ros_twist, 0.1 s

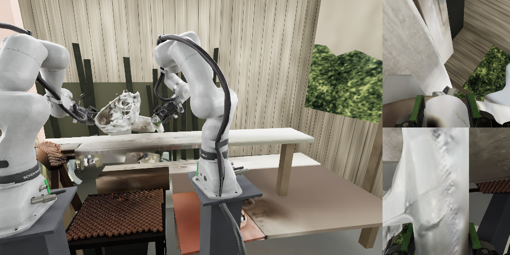R 589 -155 151, -10 75 -65, -68 -53 -51, 58. L 742 217 151, 36 -80 -47, 63 -16 76, 51. Camera -705 -59 453, 93 -25 -26, -26 -97 0

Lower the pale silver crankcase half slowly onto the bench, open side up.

right_twist: {linear: {x: -0.037, y: -0.011, z: 0.020}, angular: {x: 0.02, y: 0.26, z: -0.01}}
right_gripper: {position: 0.017}
left_twist: {linear: {x: -0.037, y: -0.017, z: -0.009}, angular: {x: 0.03, y: 0.26, z: -0.01}}
left_gripper: {position: 0.012}
